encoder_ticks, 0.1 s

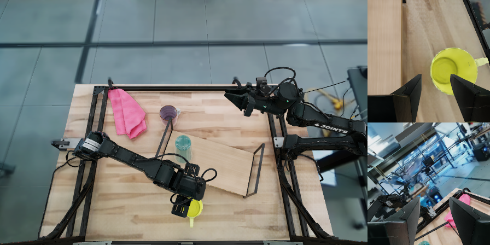R joints -20 50 42 11 -5 35, 113 -141 370, 29 95 6, 79 -20 -58, 36. L joints -23 125 114 -56 -2 -5, -197 -16 145, -12 -40 -91, -95 30 -1, 36. Camera -303 13 1038, 42 0 -91, 0 -100 0
1817,2622,2530,2168,1996,2446,36,1782,3467,3340,1416,2028,1992,36

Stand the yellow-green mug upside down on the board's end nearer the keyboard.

1817,2622,2530,2168,1996,2446,36,1780,3474,3344,1422,2034,2000,36
